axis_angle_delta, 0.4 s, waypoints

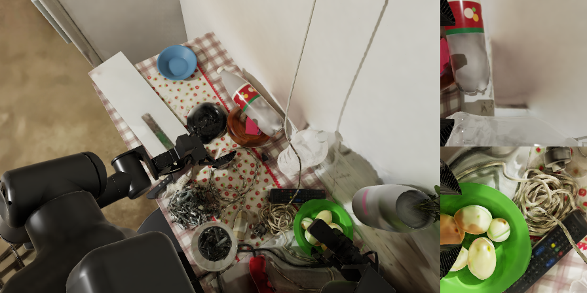R 434 -212 107, 8 14 -99, 98 19 11, 62. L 382 236 179, 96 -13 -23, -13 -99 -2, 105. Camera 194 23 1063, 15 22 -96, 82 -57 0

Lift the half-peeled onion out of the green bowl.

right position: 0.6 1.2 -6.4; rotation: 0.34 -0.60 0.72 1.2; gripper: 6.1
